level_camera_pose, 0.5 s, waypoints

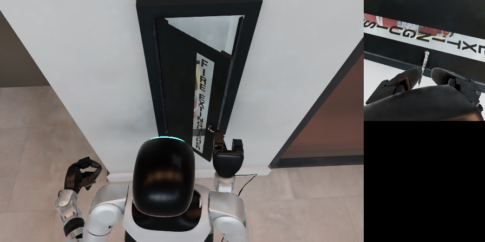R 113 742 389, -4 18 98, -23 -96 17, 15, tips -10 77 131, -11 101 127, -48 46 58. L -275 872 330, 94 -1 33, -33 -3 94, 0, tips -1 79 122, 0 84 127, 45 45 60. Camera 1743, 0 86 51, 100 0 0
R528686347496518598477404517015t500500500i500500500m500500500 L431718333594499533467497594000t500500500i500500500m500500500

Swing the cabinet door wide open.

R541688345479524595479404520022t499495502 Li500501500
